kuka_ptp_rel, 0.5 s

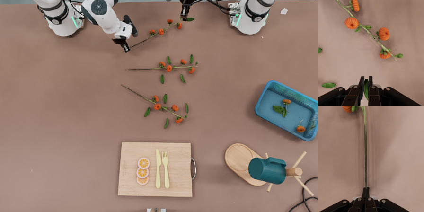R joints 26 14 38 -161 17 179 -73, 149 -163 17, -10 17 -98, 88 48 -1, 1. L joints -59 -14 -29 -160 -5 147 24, 45 151 136, 6 0 -100, -96 28 -6, 11. Camera 862 41 1059, -34 -2 -94, 0 100 -2

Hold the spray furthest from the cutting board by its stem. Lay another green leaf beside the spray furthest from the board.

R: GRIP(0.0)
L: PTP_REL {A1 -1.39, A2 19.31, A3 -5.81, A4 8.89, A5 21.40, A6 6.62, A7 -15.91}
L: GRIP(0.1)
